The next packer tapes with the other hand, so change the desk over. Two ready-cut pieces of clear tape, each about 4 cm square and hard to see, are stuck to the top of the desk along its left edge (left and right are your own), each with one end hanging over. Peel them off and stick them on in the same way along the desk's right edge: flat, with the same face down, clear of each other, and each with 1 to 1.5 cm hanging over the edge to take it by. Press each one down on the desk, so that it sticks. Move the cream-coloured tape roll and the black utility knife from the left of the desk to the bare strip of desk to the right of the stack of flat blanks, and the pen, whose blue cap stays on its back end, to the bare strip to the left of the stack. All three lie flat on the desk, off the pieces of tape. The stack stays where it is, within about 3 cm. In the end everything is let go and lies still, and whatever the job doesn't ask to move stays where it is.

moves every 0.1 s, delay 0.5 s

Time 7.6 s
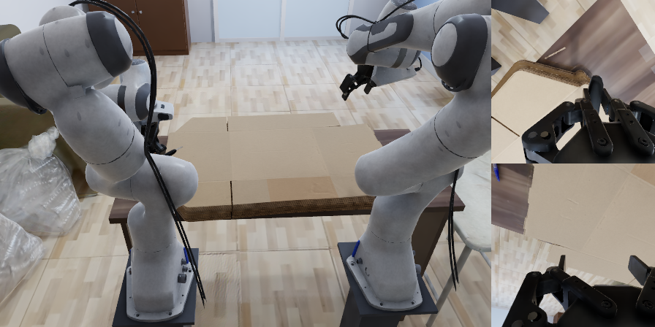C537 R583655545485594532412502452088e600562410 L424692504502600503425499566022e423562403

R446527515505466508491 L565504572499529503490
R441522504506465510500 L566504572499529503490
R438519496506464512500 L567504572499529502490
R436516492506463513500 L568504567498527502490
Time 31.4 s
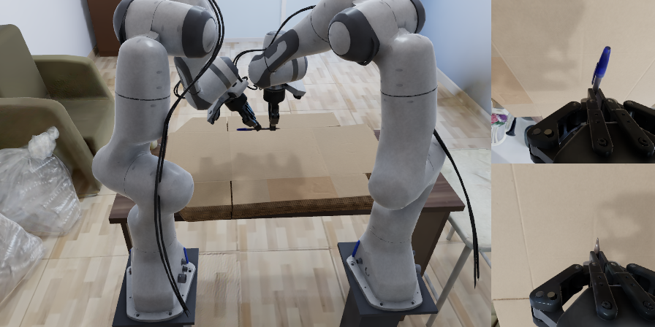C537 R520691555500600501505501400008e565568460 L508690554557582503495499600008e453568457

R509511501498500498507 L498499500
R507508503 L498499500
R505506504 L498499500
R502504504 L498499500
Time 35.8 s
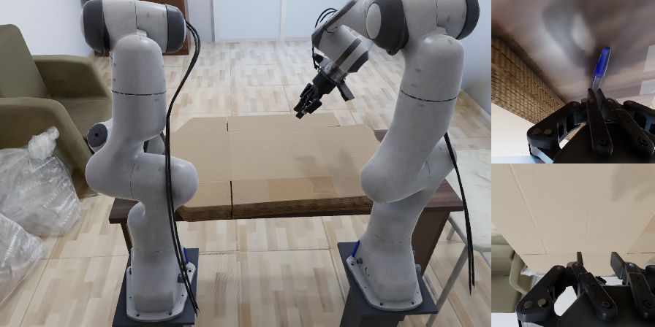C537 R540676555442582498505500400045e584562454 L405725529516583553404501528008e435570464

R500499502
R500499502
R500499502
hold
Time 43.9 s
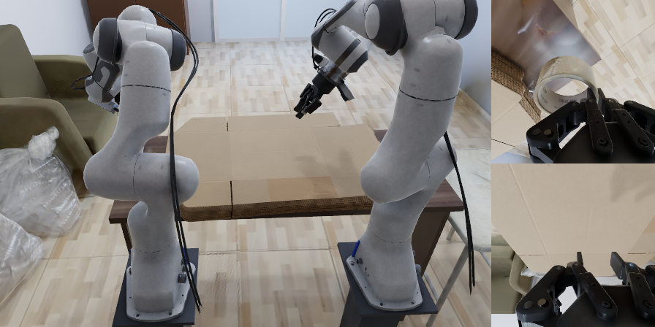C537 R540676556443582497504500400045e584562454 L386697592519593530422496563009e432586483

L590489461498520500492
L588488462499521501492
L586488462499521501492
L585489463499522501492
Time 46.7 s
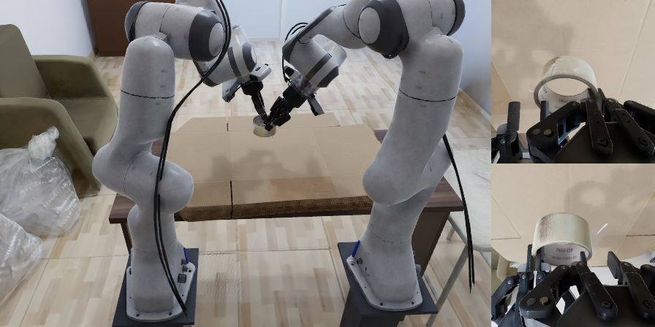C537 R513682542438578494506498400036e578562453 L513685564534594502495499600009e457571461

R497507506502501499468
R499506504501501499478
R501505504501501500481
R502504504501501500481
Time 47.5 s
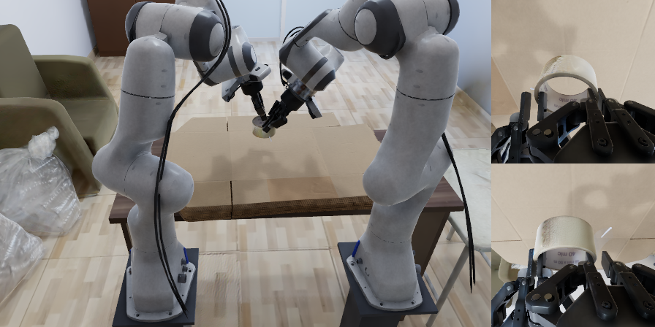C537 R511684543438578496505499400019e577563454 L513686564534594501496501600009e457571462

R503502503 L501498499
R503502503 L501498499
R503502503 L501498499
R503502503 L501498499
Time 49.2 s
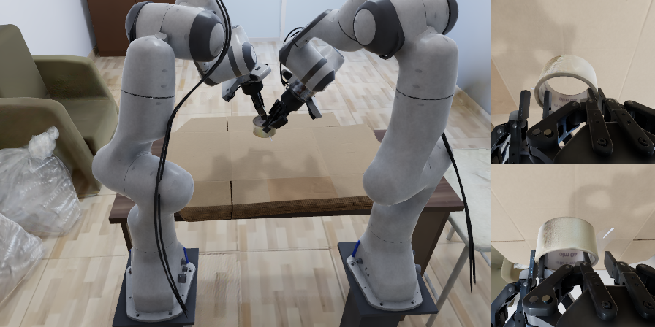C537 R512685544438579498504501400032e576563454 L514685564534594501495500600009e457571462

R500496499 L497503499
R500496499 L497503499
R500496499 L498503499
R497496501500510500500 L498502500
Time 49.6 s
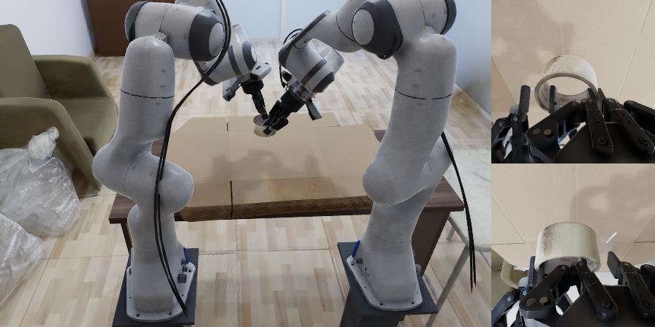C537 R512686544439579498504501400036e576563455 L514684564535594502495500600009e457571461

R493496502500522500500 L499502500
R489497503500534500500
R488497502501541499500 L502502498
R490497500501538498500 L505502497
R493497498500534498500 L506501498
R498498495499523498500 L504499501
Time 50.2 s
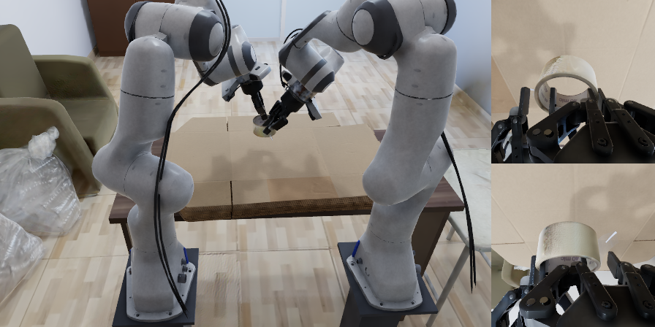C537 R511686545438578499501499400036e576563455 L513685564535594502495500600009e457571461

R502500493499514498500 L500497505
R505501492499507499464 L498497506
R506501492499505499464 L498497506
R505501492500504498468 L498497506
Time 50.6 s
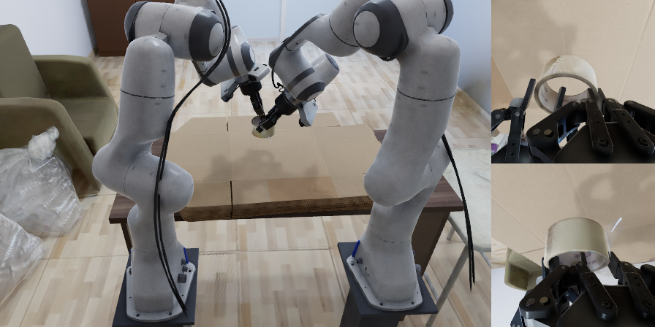C537 R507685548441578522466500406036e574563452 L513686563534594501496501600009e457571461

R508502493500503498478 L498499503
R510504495500503497486
R509504494500502497487
R509504495500502497488
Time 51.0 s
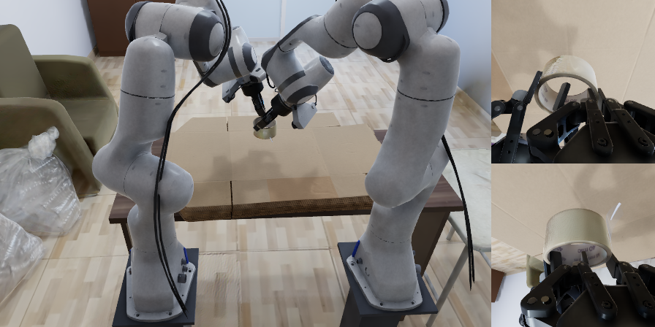C537 R505685548444578529454500411027e573563451 L514686563534594501496501600009e457571461

R508504495
R508504495
R507504496 L498501501
R507504496 L497501501
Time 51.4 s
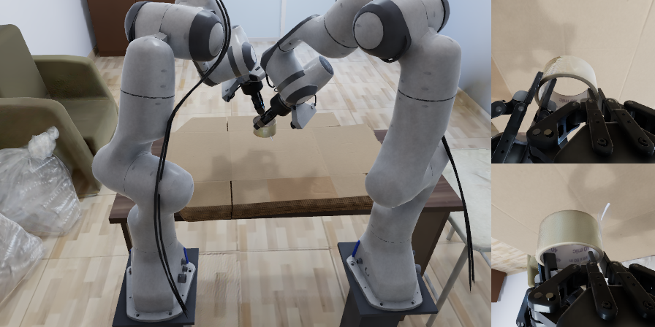C537 R505684547444577529453499412013e573562450 L513685564535594501495500600009e457571461

R506504496 L497501501
R506504496 L497501502
R506504496 L497501502
R506504496 L497501502
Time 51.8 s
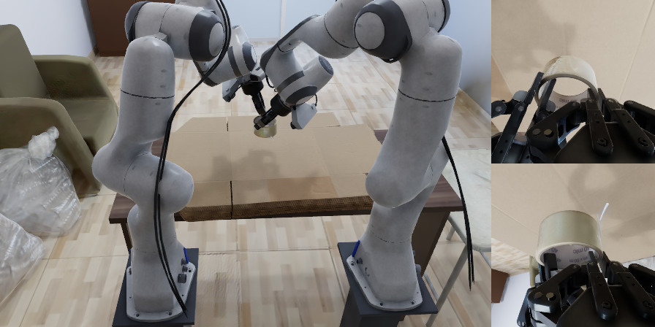C537 R505684547445578530451499413012e573562450 L514685563535594501495500600009e457571461

R506504496 L497501502
R506504496 L497501502
R506504496 L497501502
R506504496 L496501502
R506504497 L496501502500500501521
R506504497 L496501502500500501521
R505504497 L497501502500500501520
R498498499500499500491 L502500500500499499511
R494495500501498501491 L504499500
R493494500501499501492 L504499500
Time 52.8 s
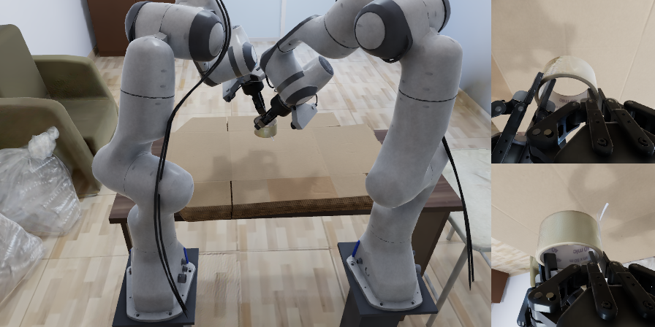C537 R505684547445578530451500413012e574562450 L514685563535594501495500600009e457571461

R493494501 L504499500
R495495501 L504499500
R497497502 L504499500
R498499502 L504499500
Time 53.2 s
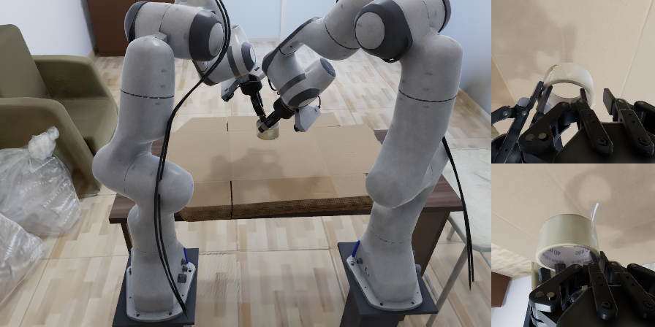C537 R509686546447579530450500413009e574562450 L512685564533594501496500600030e457571461

R499500502 L504499500
R499501502 L503500501
R506504502 L496485501
R512508502 L490470501
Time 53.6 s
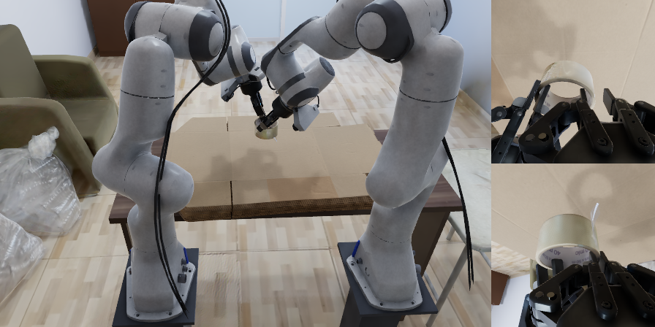C537 R507685546447579530451500413009e574562449 L512685564533594501496500600030e457571461

R539508506 L463475490495492492500
R564508508 L437485478490485485500
R584506510499498501492 L414499468486479479500
R592501508499497502492 L404508460485477476500
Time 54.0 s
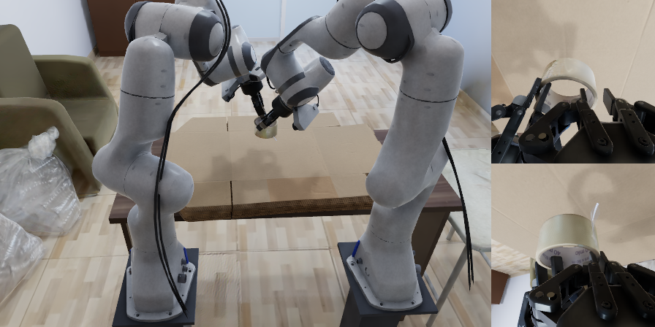C537 R507685546446579530451500413009e574562449 L513685564534594501495500600030e456571461

R592497505499496503492 L405510455485476474500
R589495502499496503492 L411509454485476473500
R586495501499496503492 L415507455486476473500
R584497501499496503492 L417506457486476473500
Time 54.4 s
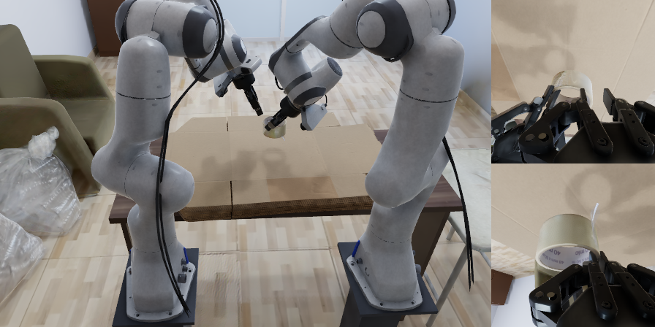C537 R518687550449580532449502414009e576562449 L505679564543590501485506599030e452568458

R583498502499497503492 L418506459486476473500
R583498504500497503492 L419506461486476472500
R584498508500497502492 L418509464486475473500
R585499512500496502492 L417513467486475473500
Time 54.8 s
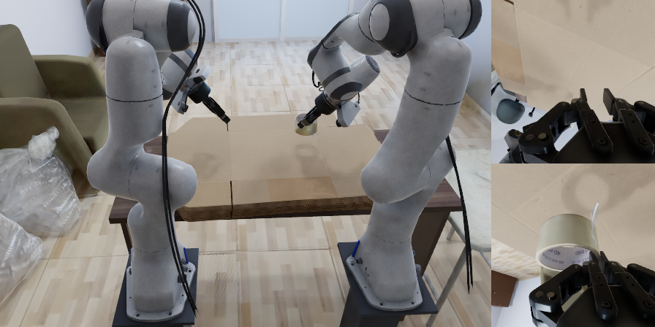C537 R548687555449580531450502413009e585561449 L475683554565576502464529589030e441565455

R586502514499496501492 L417516468486475473500
R587506516498496501492 L417517469485476473500
R587508517498496501492 L416518471485476472500
R587509517497496501492 L414518473484476472500e442541532
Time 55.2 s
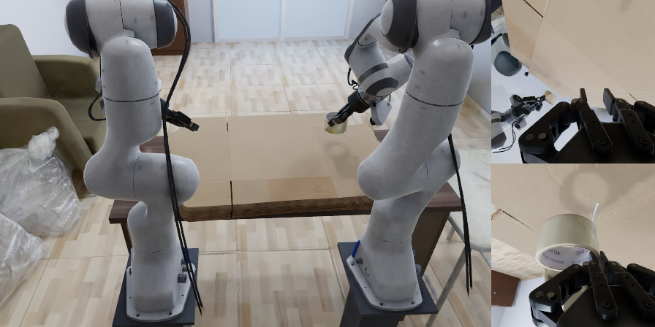C537 R575686557448579531450501413009e591561449 L449684543582556512454553571030e431565455

R583514517497496501492 L412519474483476472500e437545527
R579518516497496501492 L411519474483476471500
R565529514497496501492 L414520475483477471500
R553539512498495501492 L417522475484478471500
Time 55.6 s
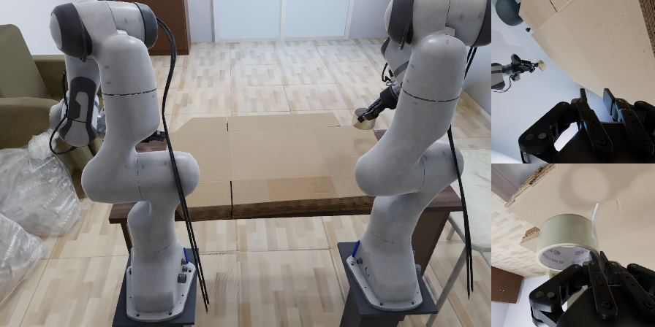C537 R603684560447578532451502413009e595562454 L423686532589534530455574550030e419570460

R533553510498496501492 L430532478485481474500
R517562510499497502492 L441541481487484477500
R505570509499497503492 L462556488490488481500
R499573508500498503492 L478567493492492484500
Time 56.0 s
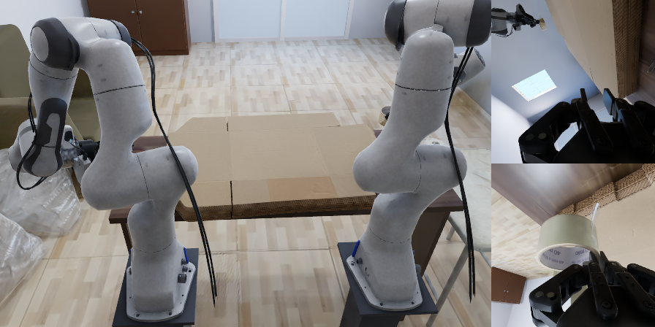C537 R628685564447579532451502413009e599568466 L396689523584516551467591526030e403581466

R499561507501498503492 L492577498494494487500e463567508
R501547507 L500582500495496489500e465570505
R503530508 L500567500497498492500
R503518509 L498551499498499495500
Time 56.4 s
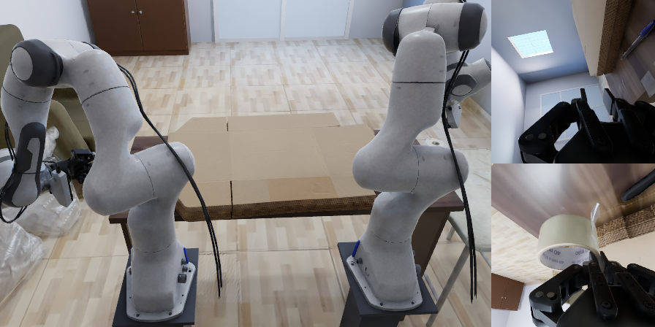C537 R640698565448580529453501412009e603576479 L374697516573505568486599508030e388594467

R502511508 L496531499
R501508507 L495517499
R500507506 L496508499
R500507505 L497505499
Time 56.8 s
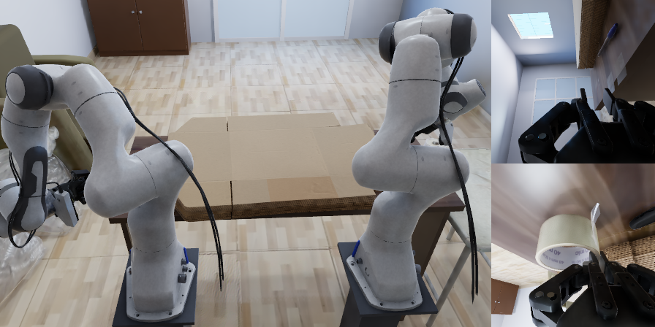C537 R639715565446580526455499411009e605585488 L372716516568501574497600502030e378609470

R500507505502501502528 L499505498
R499507504502501502528 L500506497
R500507503501501501526 L500506497
R500505502500501501516 L500505498
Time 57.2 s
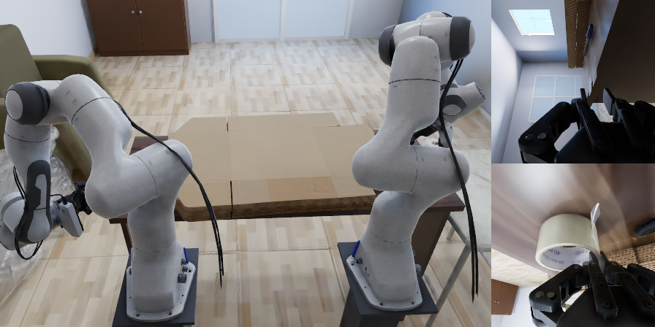C537 R640717566446580526455499411009e606587490 L372725516567499574500600501030e375618470

R500503501500500500507 L500504498
L501502499
hold
hold
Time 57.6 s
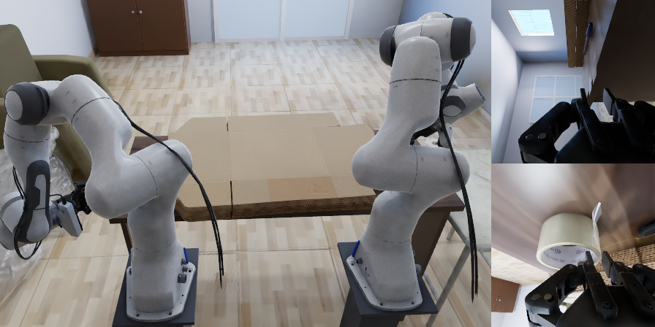C537 R640718567445579528455500411025e606588490 L371725516567499574500600501030e374619470

hold
L501499499
L501499499
hold
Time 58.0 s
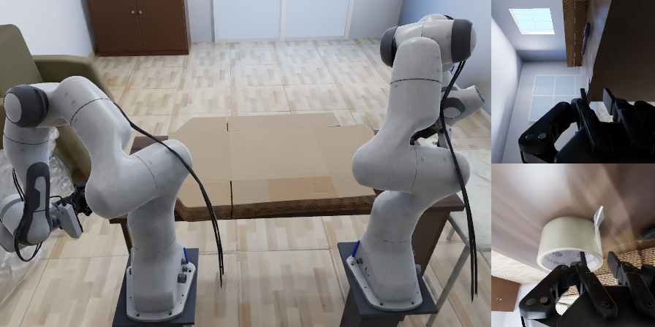C537 R640719567445579528455500411037e607589490 L371727515567499575500600501030e374620469

R500489499
R500479499
R499452499
R499427497
R498435495
R494452491
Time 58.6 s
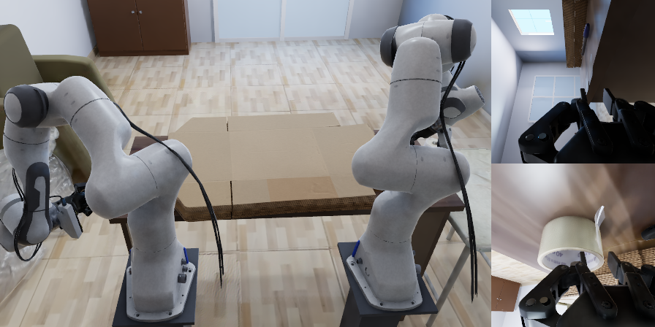C537 R640719568445579528455500411037e607588490 L371727515567500574500600500030e374620469

R491475486497501503500
R490493484496500503500
R490499484495500503500
R491498486495500503500
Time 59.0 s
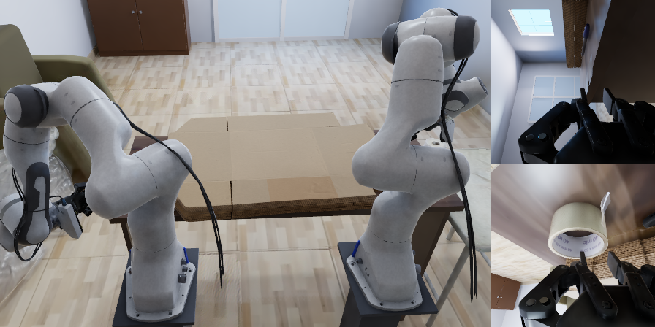C537 R642709570446579529455503411037e607585487 L371727515567500574500600500030e374620469

R493496490496500502500
R496494494
R498494498
R499495499
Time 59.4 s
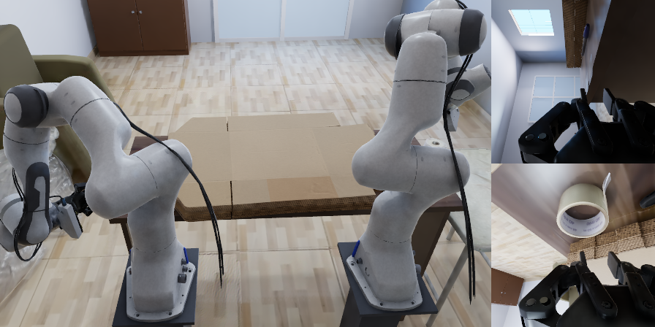C537 R642701570447579531454504411037e606580482 L371727515567500574500600500030e374620469

R500498500
hold
hold
hold
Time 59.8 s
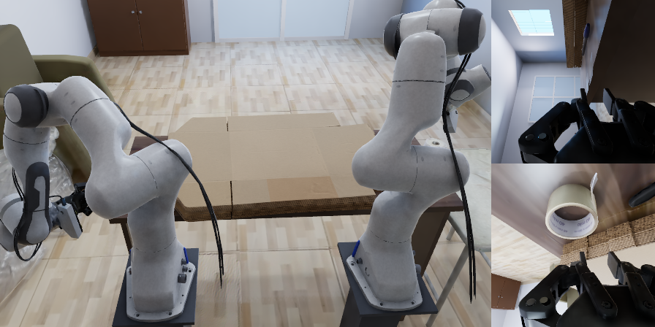C537 R640701567445579528454500411037e605579482 L371727515567500574500600500030e374620469

hold
hold
hold
hold
